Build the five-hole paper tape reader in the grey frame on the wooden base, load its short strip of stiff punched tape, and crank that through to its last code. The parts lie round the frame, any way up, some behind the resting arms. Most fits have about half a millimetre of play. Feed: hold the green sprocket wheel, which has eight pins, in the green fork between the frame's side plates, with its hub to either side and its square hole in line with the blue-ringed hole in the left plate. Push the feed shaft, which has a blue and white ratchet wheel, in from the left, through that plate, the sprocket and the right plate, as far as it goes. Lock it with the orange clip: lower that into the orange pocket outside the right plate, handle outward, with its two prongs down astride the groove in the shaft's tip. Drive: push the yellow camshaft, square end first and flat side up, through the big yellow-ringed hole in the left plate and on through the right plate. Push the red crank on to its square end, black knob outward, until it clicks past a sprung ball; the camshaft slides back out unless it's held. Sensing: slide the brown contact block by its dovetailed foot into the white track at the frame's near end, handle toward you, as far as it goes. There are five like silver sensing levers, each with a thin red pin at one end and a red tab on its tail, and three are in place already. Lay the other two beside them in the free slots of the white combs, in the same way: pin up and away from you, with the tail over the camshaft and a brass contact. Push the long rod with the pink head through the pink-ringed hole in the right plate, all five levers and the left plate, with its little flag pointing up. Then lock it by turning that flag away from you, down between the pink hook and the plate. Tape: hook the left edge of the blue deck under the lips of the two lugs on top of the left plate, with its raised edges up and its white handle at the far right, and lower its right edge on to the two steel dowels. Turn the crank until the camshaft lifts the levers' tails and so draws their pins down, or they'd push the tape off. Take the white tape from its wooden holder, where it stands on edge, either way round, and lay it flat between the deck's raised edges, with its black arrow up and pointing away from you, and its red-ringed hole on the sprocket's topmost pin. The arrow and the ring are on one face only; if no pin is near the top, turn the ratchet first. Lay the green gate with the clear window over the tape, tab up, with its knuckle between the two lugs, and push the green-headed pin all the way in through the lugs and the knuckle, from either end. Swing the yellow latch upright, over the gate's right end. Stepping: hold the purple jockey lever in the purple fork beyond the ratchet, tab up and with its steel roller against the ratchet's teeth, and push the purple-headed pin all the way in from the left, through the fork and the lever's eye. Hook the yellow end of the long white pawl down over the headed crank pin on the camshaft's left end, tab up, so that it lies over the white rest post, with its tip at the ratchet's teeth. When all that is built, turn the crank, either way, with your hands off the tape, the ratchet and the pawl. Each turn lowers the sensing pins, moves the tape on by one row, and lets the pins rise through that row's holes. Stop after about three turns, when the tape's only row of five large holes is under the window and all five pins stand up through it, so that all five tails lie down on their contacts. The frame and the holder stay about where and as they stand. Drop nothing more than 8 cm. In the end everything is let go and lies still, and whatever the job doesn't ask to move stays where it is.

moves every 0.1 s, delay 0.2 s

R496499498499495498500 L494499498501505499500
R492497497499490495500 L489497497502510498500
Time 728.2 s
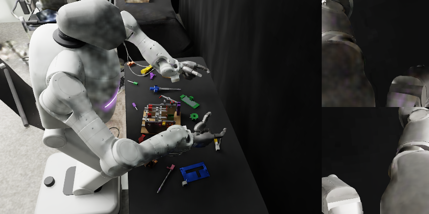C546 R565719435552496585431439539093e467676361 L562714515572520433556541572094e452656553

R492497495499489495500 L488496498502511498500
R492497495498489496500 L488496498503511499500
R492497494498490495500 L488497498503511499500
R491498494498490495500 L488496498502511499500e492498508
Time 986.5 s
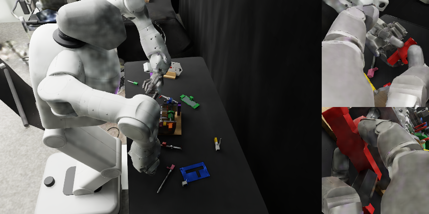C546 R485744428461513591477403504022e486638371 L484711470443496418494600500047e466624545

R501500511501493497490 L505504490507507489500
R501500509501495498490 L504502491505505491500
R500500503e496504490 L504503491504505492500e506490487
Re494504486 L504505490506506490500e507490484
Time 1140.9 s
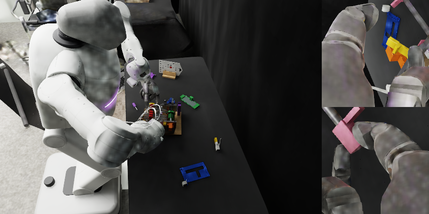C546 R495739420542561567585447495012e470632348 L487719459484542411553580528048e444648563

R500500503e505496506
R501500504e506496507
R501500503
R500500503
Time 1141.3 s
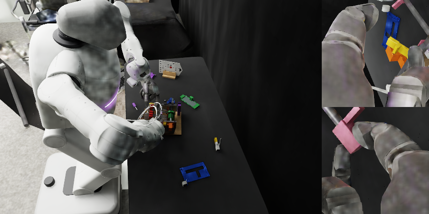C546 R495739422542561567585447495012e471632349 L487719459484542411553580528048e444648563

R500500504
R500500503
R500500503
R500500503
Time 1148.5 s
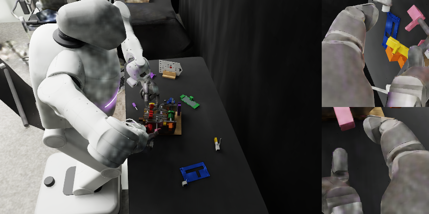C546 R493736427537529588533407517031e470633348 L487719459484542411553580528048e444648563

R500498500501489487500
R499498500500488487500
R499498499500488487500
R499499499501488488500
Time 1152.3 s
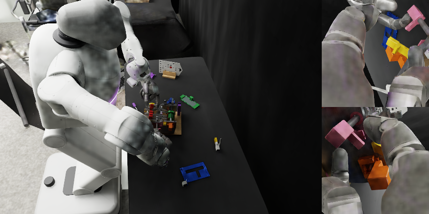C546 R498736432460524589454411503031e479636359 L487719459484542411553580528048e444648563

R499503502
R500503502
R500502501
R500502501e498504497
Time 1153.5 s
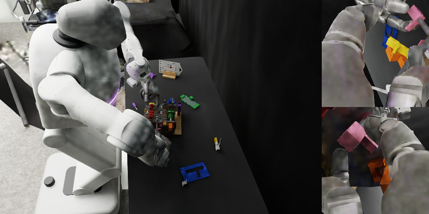C546 R497740435460523589455411502031e480640360 L487719459484542411553580528048e444648563

hold
hold
R500500500500500500468
R500500500500500500468
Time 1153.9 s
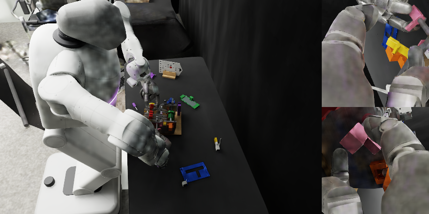C546 R497741435460523589455411502031e480641360 L487719459484542411553580528048e444648563

R500500500500500500489
R500500500500500500489
R500499500500500501489
hold
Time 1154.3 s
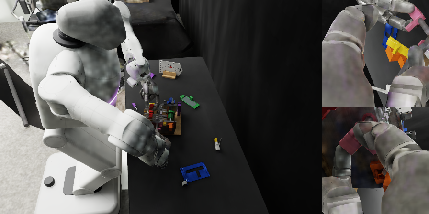C546 R497741435460523589454411502013e480641360 L487719459484542411553580528048e444648563

hold
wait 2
R500500500500500493490
R500501501500500486490
R500500501499500484490
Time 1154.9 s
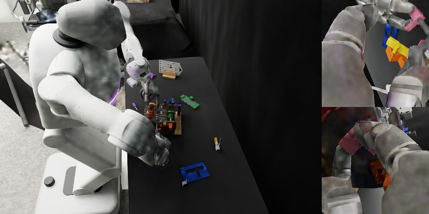C546 R497741435461524589451413503013e480641360 L487719459484542411553580528048e444648563

R499500500499500485490
R500500500499500485490e490508486
R500500500499500485490e488511484
R500501499500501485490
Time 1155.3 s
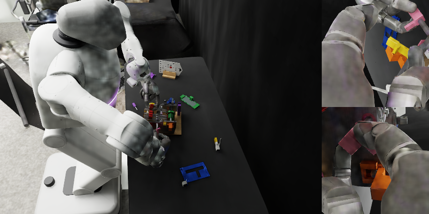C546 R497740436468534588431427503013e478642358 L487719459484542411553580528048e444648563

R500500500500501485490
R499500500499500492490
Re496504495
Re496504495
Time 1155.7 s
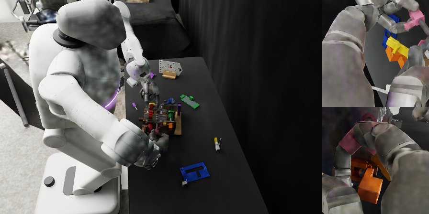C546 R497740435476540588419441504013e476645354 L487719459484542411553580528048e444648563

hold
hold
hold
R500500502
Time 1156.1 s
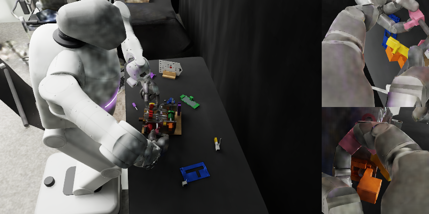C546 R497740436475541588419441504013e475646353 L487719459484542411553580528048e444648563

R500500503
R500501503
R501500503e494507493
R501500503e492508492
R500501501
R500500502
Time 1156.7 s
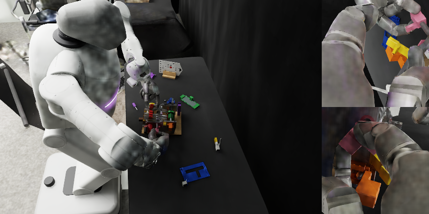C546 R497740437475540588419441504013e474647352 L487719459484542411553580528048e444648563

R500500503
R501500503
R501500503e496505497
R500500503e495506496
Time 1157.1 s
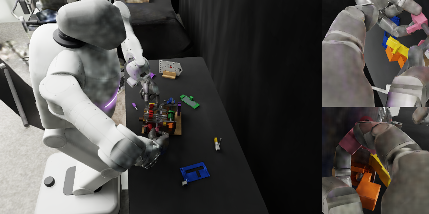C546 R497740438475540588419441504013e473648352 L487719459484542411553580528048e444648563

R500501502
R501501503
R501500503
R500500500
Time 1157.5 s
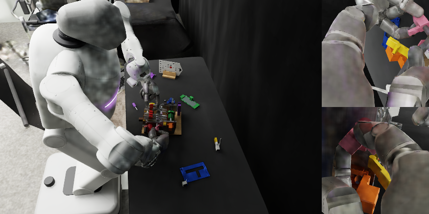C546 R497740440475540588419441504013e472649351 L487719459484542411553580528048e444648563

R500500500
hold
hold
R500500501
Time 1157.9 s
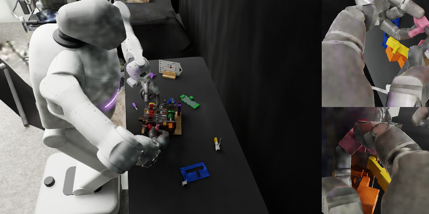C546 R497740440475540588419441504013e473649352 L487719459484542411553580528048e444648563

R500500502
R501500503
R501500503
R500500503
R500500503
R501500503
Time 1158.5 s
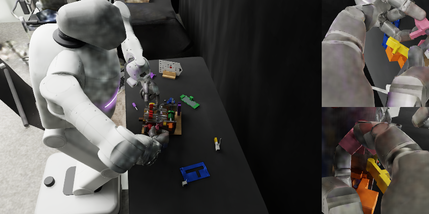C546 R497740441475541588419441504013e473650352 L487719459484542411553580528048e444648563

R501500503
R500500503e498504498
R500500503e498504498
R500501503
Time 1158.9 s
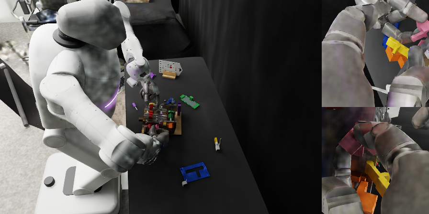C546 R497740443475541588419441504013e474650353 L487719459484542411553580528048e444648563

R501500503
R501500503
R500500500
R500500500
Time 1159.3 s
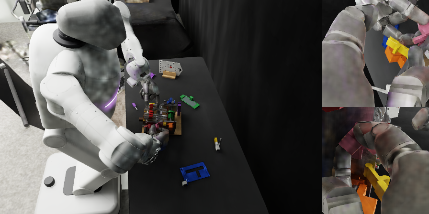C546 R497740444475540588419441504013e473651353 L487719459484542411553580528048e444648563

hold
hold
R500500501
R500500502
R500500500
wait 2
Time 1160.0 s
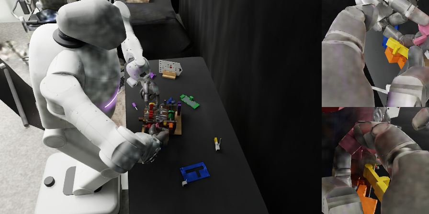C546 R497740444476541588419441504013e474651353 L487719459484542411553580528048e444648563

hold
R500500500500500503490
R500500500500500506490
R500500500501500511490
R500500500501500515490
R500500500501500515490
R500500500501500515490
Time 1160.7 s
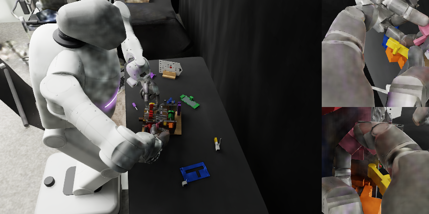C546 R497740444470535589430429504013e474650353 L487719459484542411553580528048e444648563

R500500500500500508490
hold
hold
hold
